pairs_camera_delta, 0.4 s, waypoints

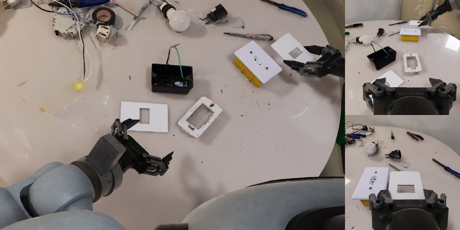R 338 -168 1030, -64 -35 69, 74 -53 41, 80. L -35 46 810, 46 -27 85, 73 66 -18, 100. Camera 850, 18 -44 -88

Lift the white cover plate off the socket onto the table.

R: position x=+15 y=+26 z=+66 rotation rx=-0.5 ry=+0.7 rz=+0.4 grip=-18 | L: position x=+0 y=+0 z=+0 rotation rx=+0.0 ry=-0.1 rz=+0.1 grip=+1
